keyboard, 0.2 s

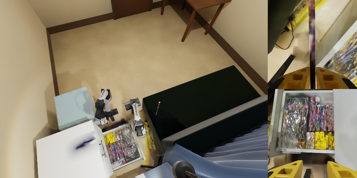R -285 1389 329, 22 82 -53, -93 1 -37, 30. L 67 1573 308, 13 99 3, -57 10 -82, 5. Camera 1914, 0 89 46, 100 0 0

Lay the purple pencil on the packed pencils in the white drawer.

L> a13 f5 s13 e2 x5
